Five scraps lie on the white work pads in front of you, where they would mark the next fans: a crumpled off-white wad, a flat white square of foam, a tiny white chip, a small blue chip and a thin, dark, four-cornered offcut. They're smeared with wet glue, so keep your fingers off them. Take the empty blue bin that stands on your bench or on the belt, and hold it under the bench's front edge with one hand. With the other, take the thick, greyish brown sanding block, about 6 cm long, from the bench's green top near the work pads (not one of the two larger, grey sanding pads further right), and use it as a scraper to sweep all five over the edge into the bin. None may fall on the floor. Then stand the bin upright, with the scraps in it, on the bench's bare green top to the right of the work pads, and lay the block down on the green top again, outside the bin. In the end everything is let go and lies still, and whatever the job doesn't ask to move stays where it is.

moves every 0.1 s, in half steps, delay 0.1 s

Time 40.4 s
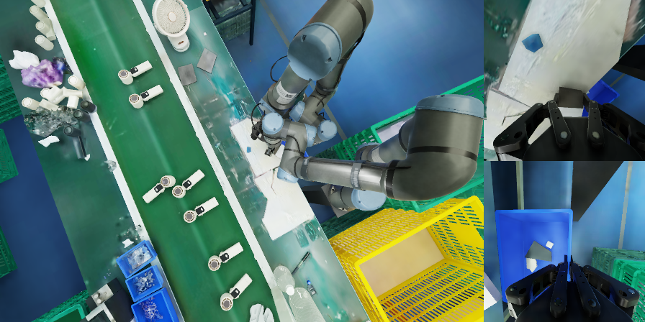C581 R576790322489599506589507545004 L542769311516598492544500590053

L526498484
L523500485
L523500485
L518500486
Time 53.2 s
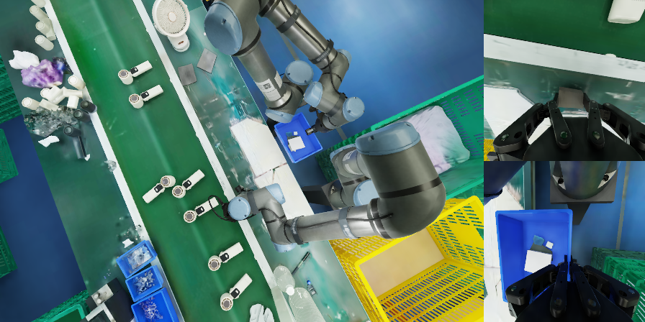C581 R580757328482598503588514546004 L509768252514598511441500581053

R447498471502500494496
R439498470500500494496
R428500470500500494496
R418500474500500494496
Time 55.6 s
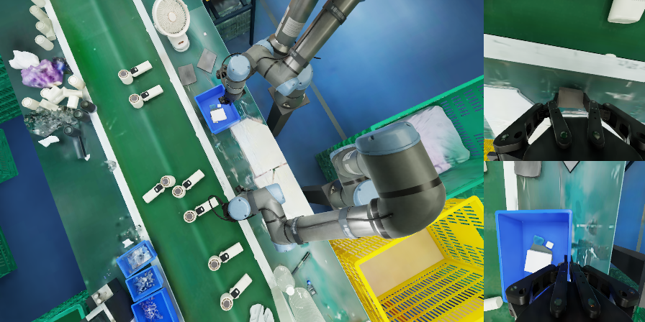C581 R486754365485599501588513546004 L509768252514598511441500581053

R484498556
R489496539503500503496
R493498523
R496498509
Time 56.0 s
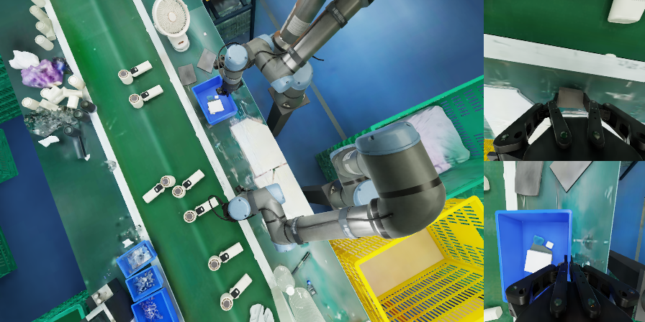C581 R483754374483599503588514545004 L509768252514598511441500581053

hold
hold
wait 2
R500514500 L500502500
R500526500
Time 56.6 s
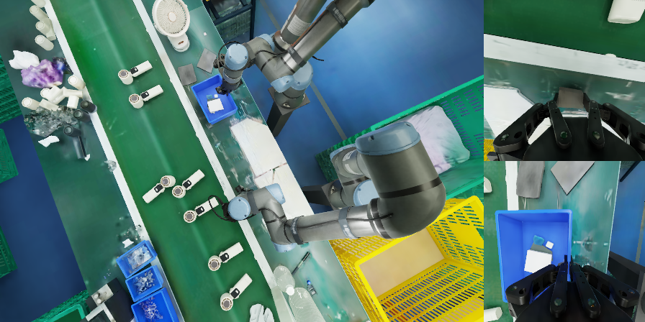C581 R482754375483598503588514546004 L509768252514598511441500581053

R500534500 L500504500
R500532500 L500504500
R500534500 L500506500
R500534500 L500506500
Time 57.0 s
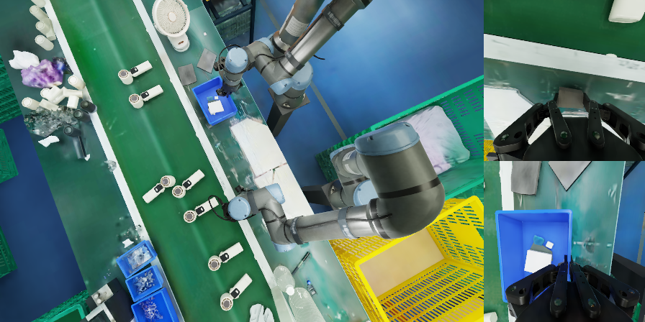C581 R482760375483598503588514546004 L509769252514598511441500581053

R502524501 L500508500
R500516500 L500510500
R500508500500500500521 L500506500500500500522
R500504500500500500521 L500502500500500500522
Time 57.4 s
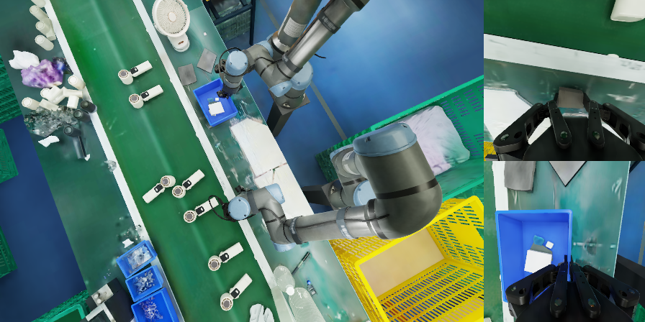C581 R482763375483598503588514546004 L509770252514598511441500581053

R502500501500500500520 L500500500500500500522
R502500501500500500509 L500500500500500500514
hold
hold
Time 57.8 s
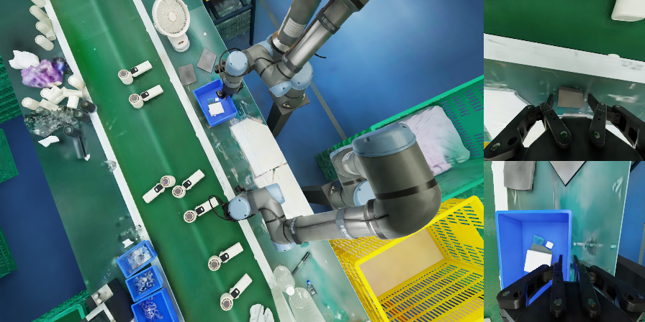C581 R483763375483598503588514546024 L509770252514598511441500581075

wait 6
R500488500 L500492500
R500476500 L500484500
R498466499 L500476500
R496466499 L498474499
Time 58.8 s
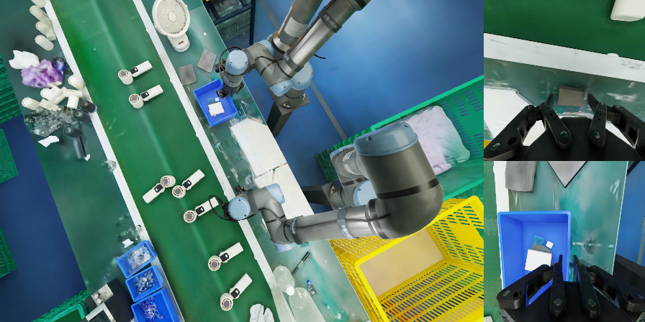C581 R483760375483598503588514546024 L509768252514598511441500581075

R498466499 L498476499
R498466499 L498476499
R498466499500500500540 L498472499500500500513
R498466499500500500540 L498466499500500500513
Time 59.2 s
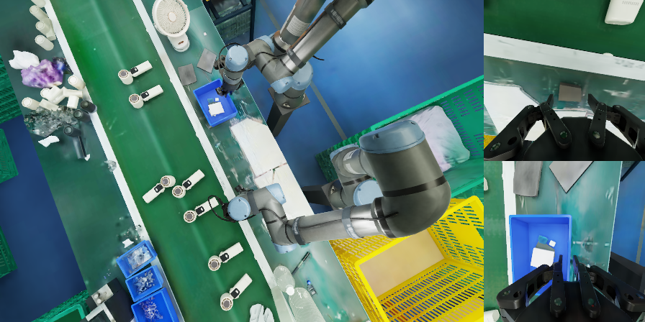C581 R483754375483598503588514546025 L509764252514598511441500581076

R498466499500500500540 L498464499500500500512
R498464499500500500540 L498464499
R498466499500500500539 L498464499
R500466500500500500527 L498464499
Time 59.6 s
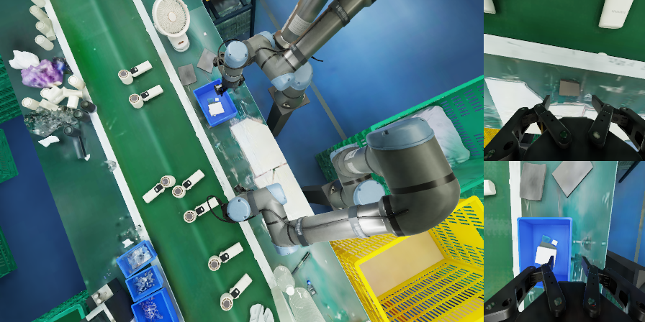C581 R483748375483598504588514546072 L509758252514598511441500581087

R500478500498500499515 L500476500
R498488499 L498488499
hold
hold
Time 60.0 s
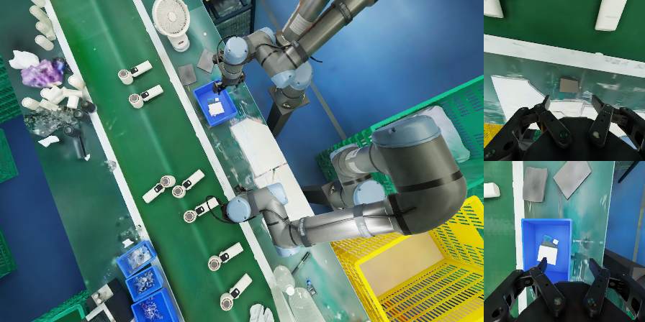C581 R483746375483599503588513546087 L509755252514598511441500581087

hold
hold
hold
hold
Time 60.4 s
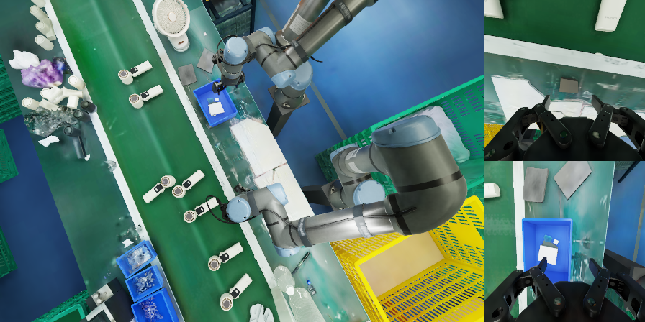C581 R482746375483599503588514546087 L509755252514598511441500581087

hold
hold
hold
hold
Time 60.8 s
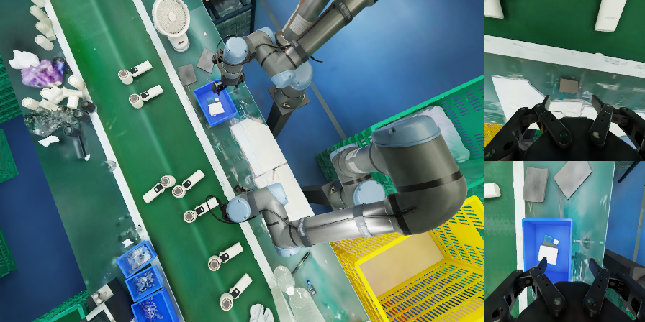C581 R482746375483599503588514546087 L509755252514598511441500581087

hold
hold
hold
hold
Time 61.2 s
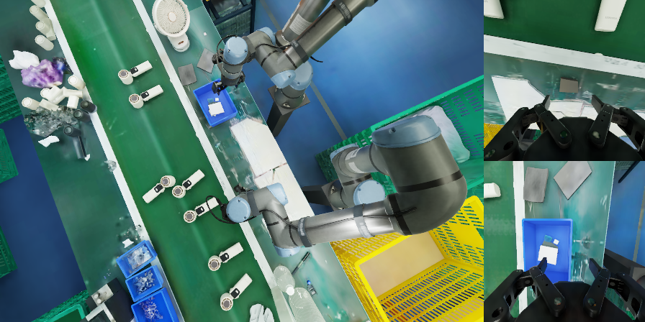C581 R482746375483599503588514546087 L509755252514598511441500581087

done
